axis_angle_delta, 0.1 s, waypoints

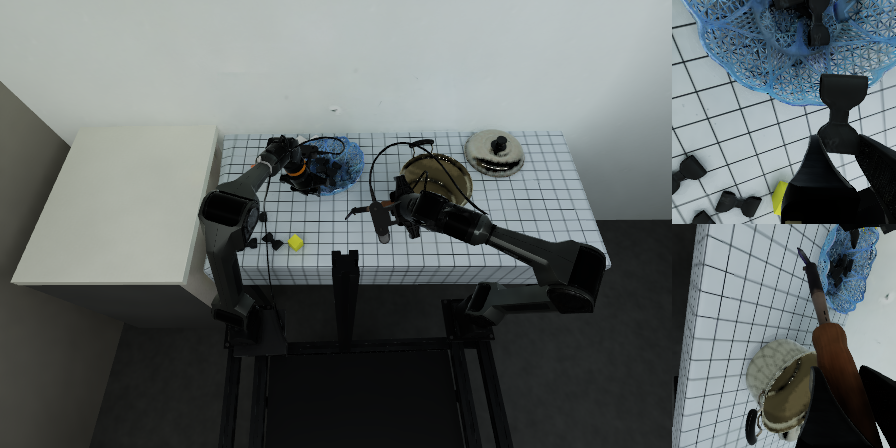R 227 -101 269, 55 14 -82, 79 25 56, 30. L 372 118 119, 9 -25 -96, -28 -93 22, 32. Camera -197 43 1008, 46 1 -89, -3 -100 -2

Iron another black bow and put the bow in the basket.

right position: 0.0 0.3 0.9; rotation: 0.90 -0.40 -0.15 2.8; gripper: 0.0
left position: 3.1 -2.4 -0.7; rotation: 0.13 -0.26 0.96 7.6; gripper: 0.0
